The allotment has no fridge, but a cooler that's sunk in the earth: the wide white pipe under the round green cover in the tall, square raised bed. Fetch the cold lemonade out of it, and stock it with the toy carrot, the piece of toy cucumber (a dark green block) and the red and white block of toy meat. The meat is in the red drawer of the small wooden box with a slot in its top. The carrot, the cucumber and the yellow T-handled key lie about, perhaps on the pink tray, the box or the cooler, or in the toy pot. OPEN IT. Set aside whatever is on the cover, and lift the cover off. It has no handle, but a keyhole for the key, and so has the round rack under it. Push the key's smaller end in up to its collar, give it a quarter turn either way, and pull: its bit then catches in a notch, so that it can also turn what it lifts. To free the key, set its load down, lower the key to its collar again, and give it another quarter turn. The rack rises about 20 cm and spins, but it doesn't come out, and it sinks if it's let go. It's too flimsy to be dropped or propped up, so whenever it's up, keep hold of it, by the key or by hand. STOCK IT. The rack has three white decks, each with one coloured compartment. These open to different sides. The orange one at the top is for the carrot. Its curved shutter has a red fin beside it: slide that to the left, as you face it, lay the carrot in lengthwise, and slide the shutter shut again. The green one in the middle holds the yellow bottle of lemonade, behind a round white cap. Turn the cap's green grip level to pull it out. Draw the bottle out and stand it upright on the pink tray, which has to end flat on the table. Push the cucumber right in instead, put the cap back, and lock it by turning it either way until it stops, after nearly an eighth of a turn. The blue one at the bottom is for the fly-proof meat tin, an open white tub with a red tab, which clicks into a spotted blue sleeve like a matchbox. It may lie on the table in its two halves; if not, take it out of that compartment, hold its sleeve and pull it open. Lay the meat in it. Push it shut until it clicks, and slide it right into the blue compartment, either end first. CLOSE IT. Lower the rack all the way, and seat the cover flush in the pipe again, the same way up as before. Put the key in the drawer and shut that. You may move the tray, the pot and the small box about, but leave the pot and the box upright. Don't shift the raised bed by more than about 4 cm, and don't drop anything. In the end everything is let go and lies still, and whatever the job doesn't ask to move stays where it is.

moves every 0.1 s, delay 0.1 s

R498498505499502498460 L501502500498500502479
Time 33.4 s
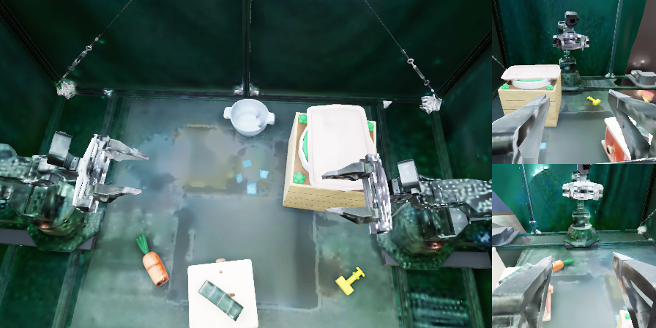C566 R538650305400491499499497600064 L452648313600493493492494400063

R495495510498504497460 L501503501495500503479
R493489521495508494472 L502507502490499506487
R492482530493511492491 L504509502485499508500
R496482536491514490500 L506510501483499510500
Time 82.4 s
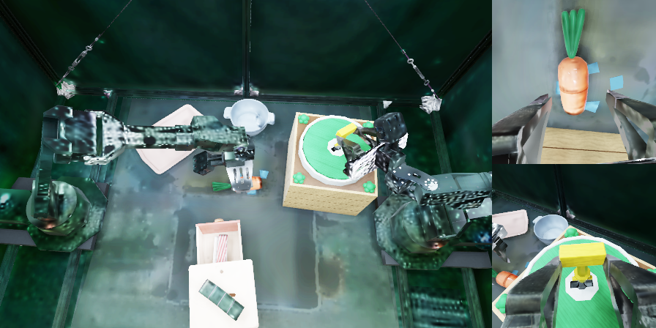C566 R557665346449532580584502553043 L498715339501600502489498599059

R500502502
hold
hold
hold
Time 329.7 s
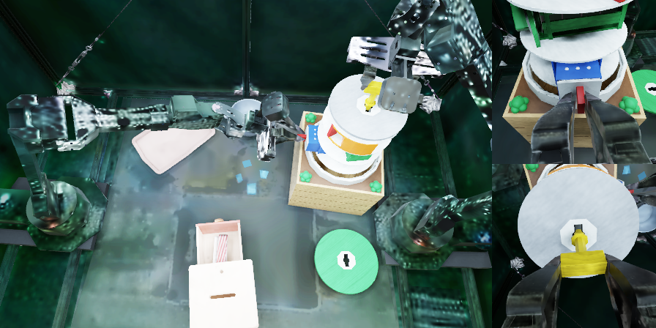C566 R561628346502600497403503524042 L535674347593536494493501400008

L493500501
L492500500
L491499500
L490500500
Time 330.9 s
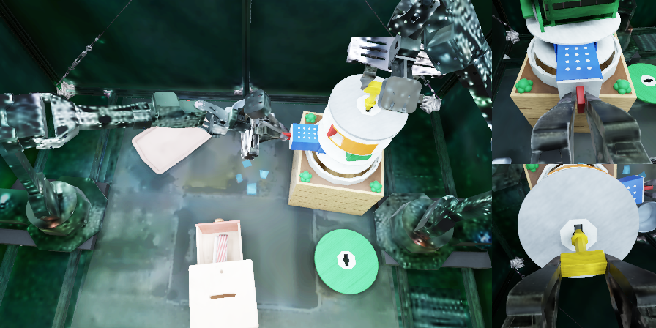C566 R561628346502600497403503524042 L525674348593536494493500400008

L488499499
L488500500
L487499499
L486499500
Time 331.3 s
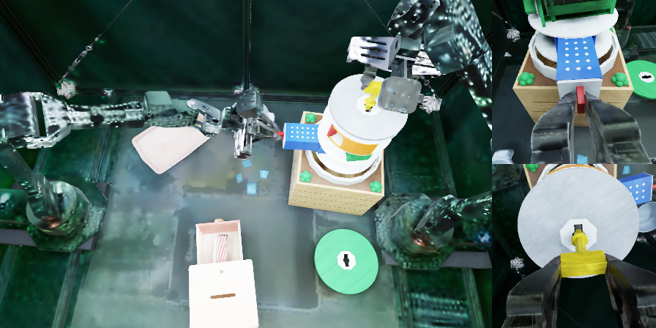C566 R561628346502600497403503524042 L521674348593536494493500400008

L489499500
L491500500
L492499500
L492500499
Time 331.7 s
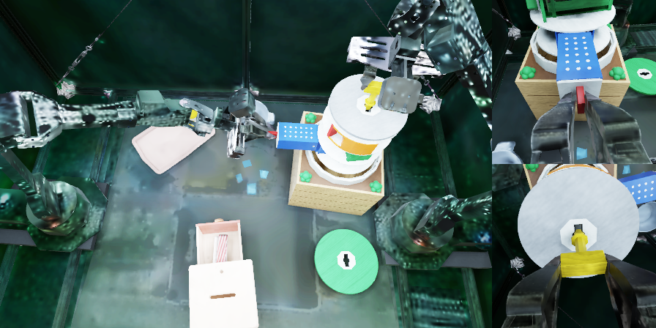C566 R561628346502600497403503524042 L517673348593536494493500400008

L492502499
L493504499
L493505499
L495505499
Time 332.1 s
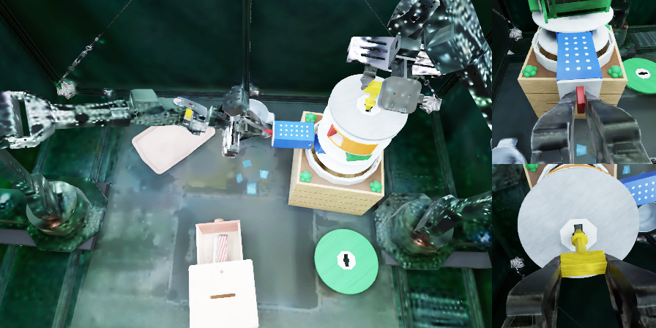C566 R561628346502600497403503524042 L515672349593535494493500400008

L497504499
L499505499
L500505500
L500505499
L500505498
L500505499
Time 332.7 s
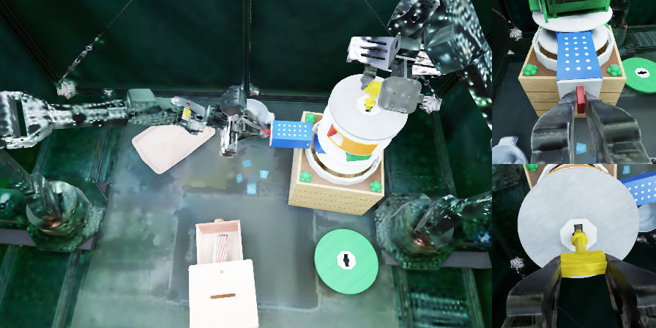C566 R561628346502600497403503524042 L514672349593535494493501400008

L500505499
L500504500
L501504500
L501504499
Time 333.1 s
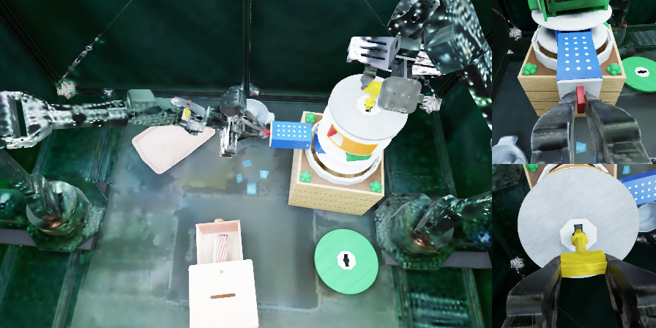C566 R561628346502600497403503524042 L514672348593535494493501400008

L501505500
L500502500
hold
hold
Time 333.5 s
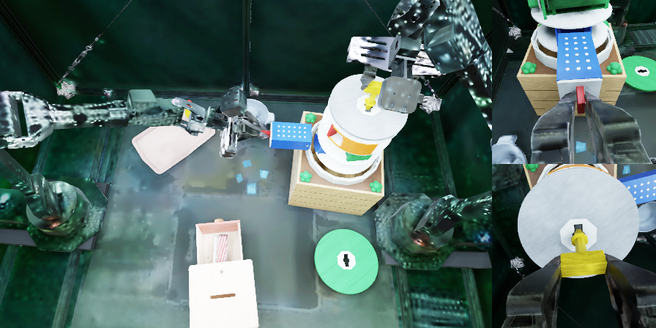C566 R561628346502600497403503524042 L514673349593536494493500400008

hold
L492502499500499500493
L484504498500497500493
L473505497500494499493
L465503497500492498493
L469502497499493499493
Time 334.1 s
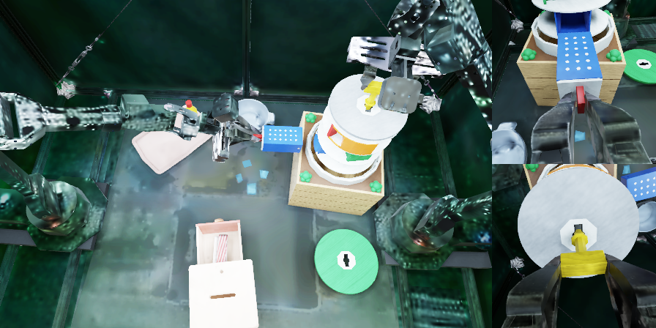C566 R561628346502600497403503524042 L507677348593537497497501400008

L470508495498492499493
L469514493499491499493
L479510493499493499493
R500505501 L485513492498493499493
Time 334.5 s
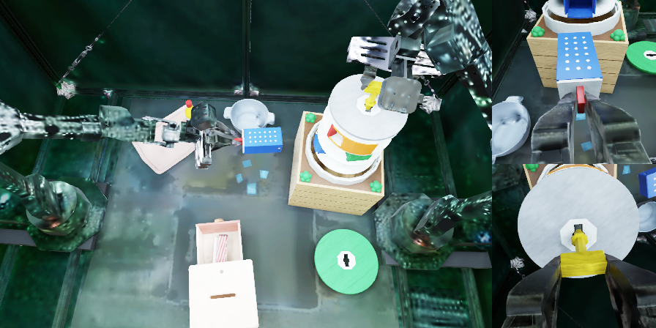C566 R561628346502600497403503524042 L496682347593537507507502400008

R500511501 L486517492498492498493
R500523500 L488525491498490498493
R500534500 L491530491498489498493
R500538500500500500490 L496537490497488499493
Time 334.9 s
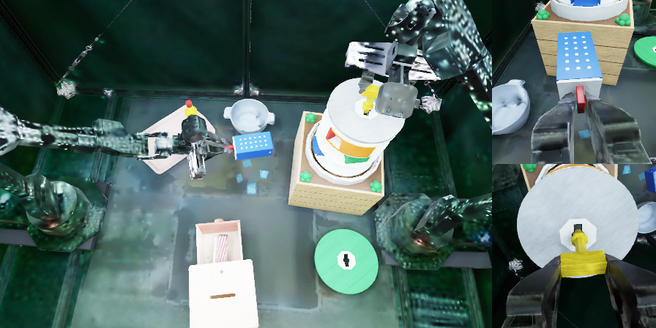C566 R561633346502600497403502524042 L492688346592535516516503401008

R501538501 L498541490497488500493
R501532501 L499535492498490500493
R500530501 L498535492499490499493
R500531500 L498537492500489499493
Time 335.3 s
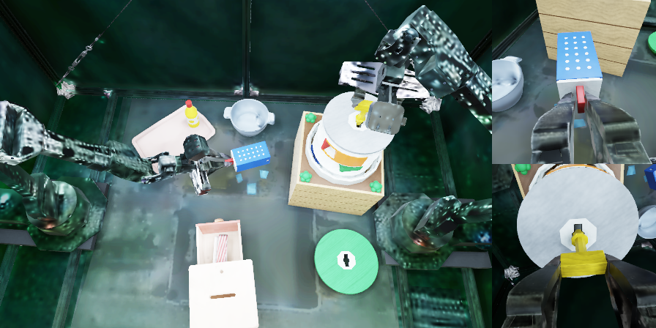C566 R561644346501600498403502524042 L491701343590535527529500404008

R501531501 L497540491500489500493
R500536500 L496541489500490500493
R500540500 L494541491501490500493
R501531501 L496526495501494500493
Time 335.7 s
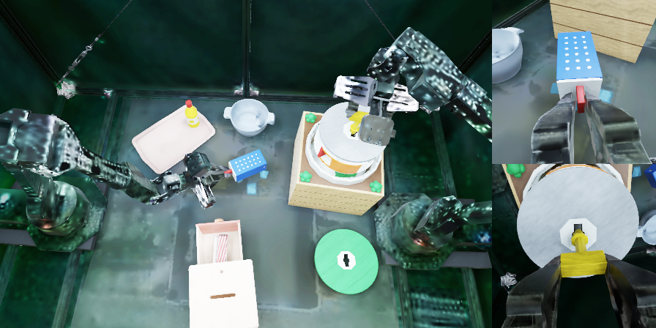C566 R561655346501600498403501524042 L490715341585536539542500409008

R501532501 L499515496500497499493
R500536501 L501509499
R501537501501500500490 L502505498
R501535501 L504501497
